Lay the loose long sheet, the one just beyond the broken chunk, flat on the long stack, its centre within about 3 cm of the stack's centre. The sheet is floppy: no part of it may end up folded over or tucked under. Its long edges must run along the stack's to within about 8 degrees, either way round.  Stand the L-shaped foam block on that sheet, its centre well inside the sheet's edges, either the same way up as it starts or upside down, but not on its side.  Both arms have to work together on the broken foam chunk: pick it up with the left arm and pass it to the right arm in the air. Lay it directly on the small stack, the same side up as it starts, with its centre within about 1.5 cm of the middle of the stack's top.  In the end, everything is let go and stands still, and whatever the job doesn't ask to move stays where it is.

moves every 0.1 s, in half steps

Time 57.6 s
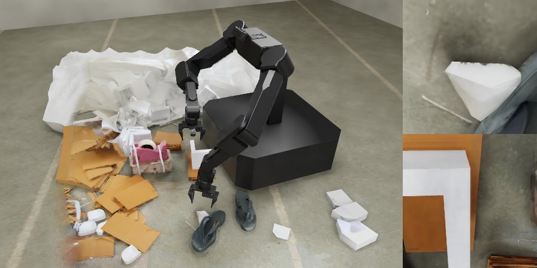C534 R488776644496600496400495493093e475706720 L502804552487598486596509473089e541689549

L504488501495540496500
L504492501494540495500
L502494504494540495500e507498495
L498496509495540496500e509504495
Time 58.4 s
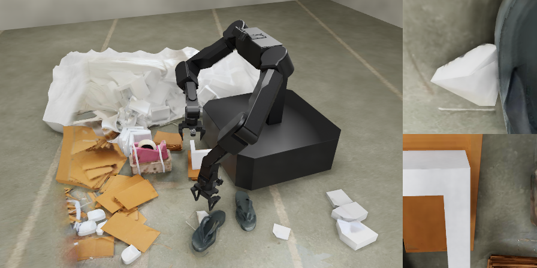C534 R488776644496600496400495493093e475706720 L502802551485597484570499428089e540687548

L491498514
L517510511
L520512507
L515508507
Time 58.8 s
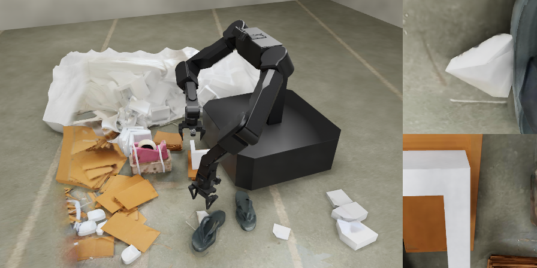C534 R488776644496600496400495493093e475706720 L501802552484597485569500428089e541687548

L513506506
L512506505
L506504502
hold
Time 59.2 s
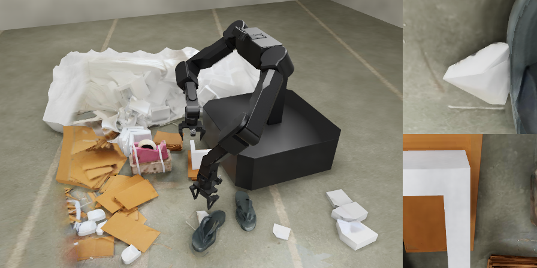C534 R488775644496600496400495493093e475706720 L502803552485598485569500428089e542688548

hold
hold
L494512501
L489526501
L480544499498498499500
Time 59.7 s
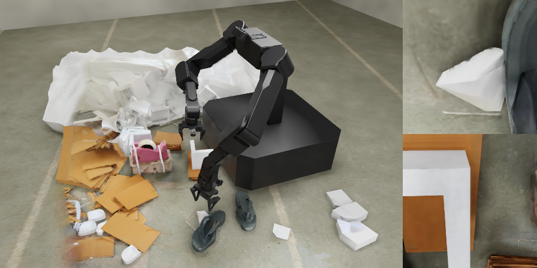C534 R488775644496600496400495493093e475706720 L503806551486598486570500428089e542690549

L467556509
L465548517e479552540
L474538512e491544529
L481524510502494501500
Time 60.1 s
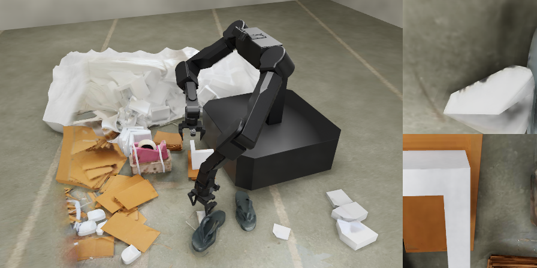C534 R488775644496600496400495493093e475706720 L500814552486598485569499428089e539698554

L477518512
L463508529
L457504539
L458502543
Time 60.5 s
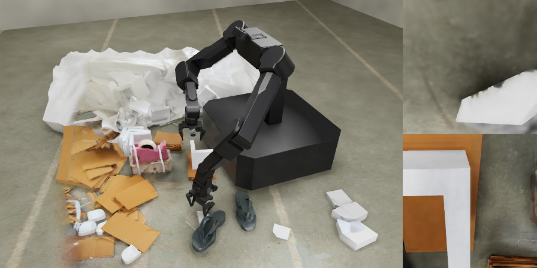C534 R488775644496600496400495493093e475706720 L497816554487598485570498428089e537700557

L458502541
L462500533
L465498533
L478496520
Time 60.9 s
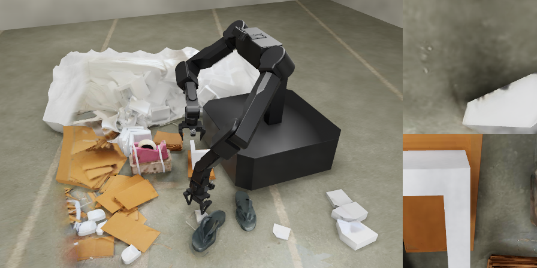C534 R488775644496600496400495493093e475706720 L494816557487598484570498429089e535701560

L485494511
L492494504
L492494504
L494494501
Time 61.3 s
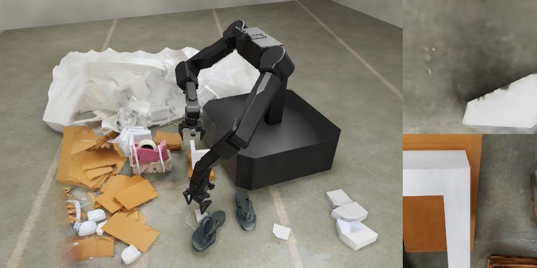C534 R488775644496600496400495493093e475706720 L494816557486598485570499428089e535701560

L498494496
L502494491
L503492490
L499494492
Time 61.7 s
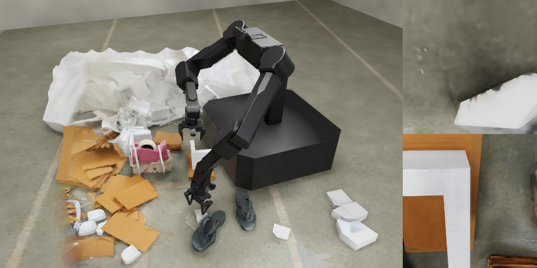C534 R488775644496600496400495493093e475706720 L496816556486598486570499428089e536700558

L495494496
L491494498
L493494499
L491494498
L491494498
L493496496
L494496498
L494496498
L494496498
L494496498
L494496498
L494498498
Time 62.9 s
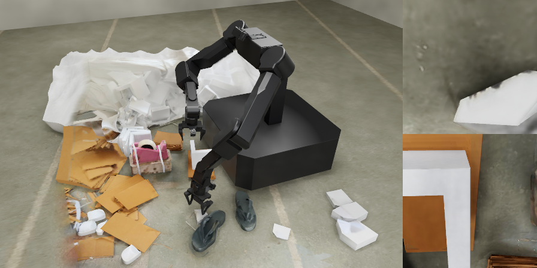C534 R488775644496600496400495493093e475706720 L495816556486598486570500428089e536700558

L498498499
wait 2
L502502494
L506504487
L510510482
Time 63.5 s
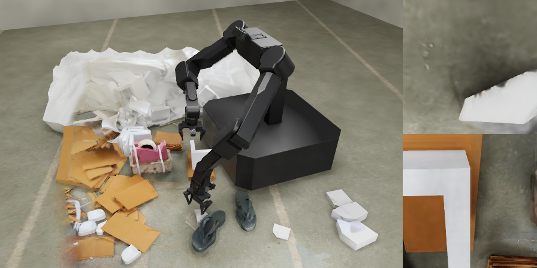C534 R488775644496600496400495493093e475706720 L494816557485598487569501428089e536700558

L515514476
L517520480
L519526490
L521530500
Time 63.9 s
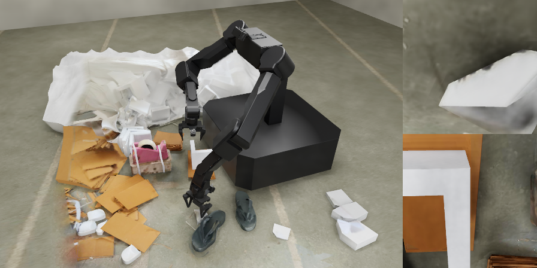C534 R488775644496600496400495493093e475706720 L494816551484598485571501429089e536701558

L522532508
L514530517
L506528524501502498495
L504528529501504498495
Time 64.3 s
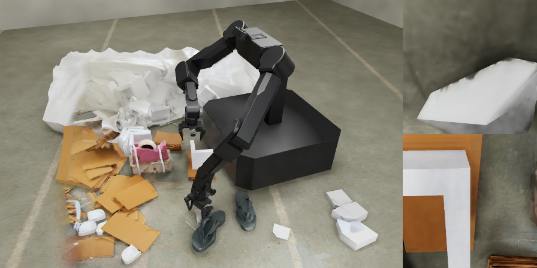C534 R488775644496600496400495493093e475706720 L495819550484598485571500430086e536702559

L507524526503502497494
L508520525503502497494
L508516522501502498494
L508516522503502497494
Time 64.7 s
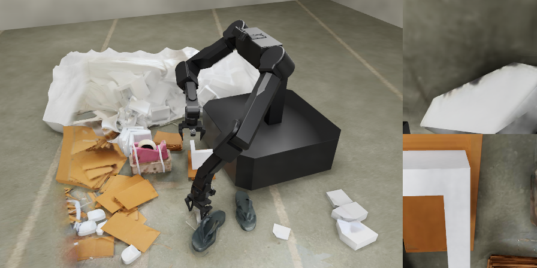C534 R488775644496600496400495493093e475706720 L495819551484598484571500429077e536703560

L509518523503502497494
L508516522501502498494
L508514522503502497494
L504508514501502498494
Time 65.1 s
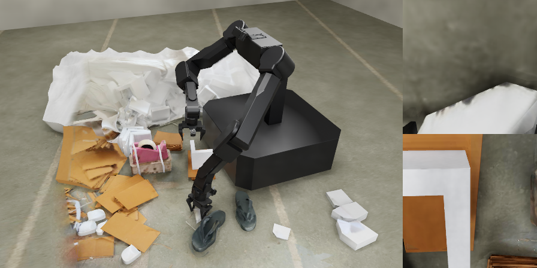C534 R488775644496600496400495493094e475706720 L496821553485598485570500429067e536705561

L499502504500502500494
L502500501500500500494
L502500501500500500494
L502500501500500500494
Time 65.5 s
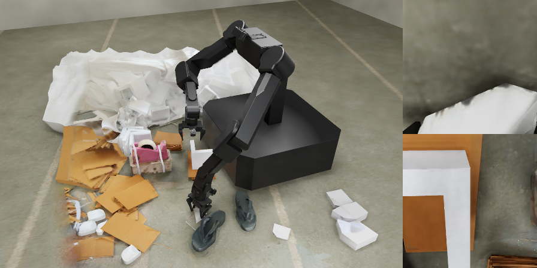C534 R488775644496600496400495493094e475706720 L496821553485598485570500429063e536705562

L501500498500500500495
L500502500500500500495
L501500498500500500507
hold
